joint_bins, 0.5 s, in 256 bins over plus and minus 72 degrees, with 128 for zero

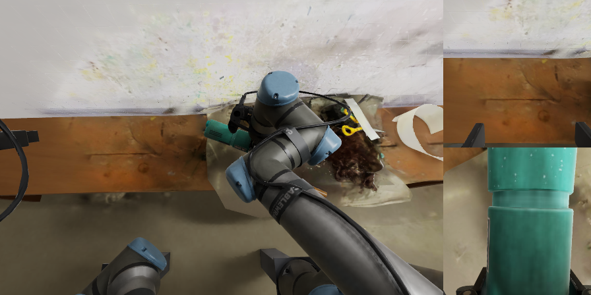R joints -56 -91 -115 -66 90 -34, 451 -156 146, -1 0 -100, 93 -37 -1, 71. L joints -45 -54 -109 -85 71 40, 380 365 418, 49 0 -87, 1 -100 1, 88. Camera 223 -32 759, 35 -2 -94, -3 -100 1

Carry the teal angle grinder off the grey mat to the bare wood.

127 127 128 129 130 209 90 128 128 128 128 128 128 255
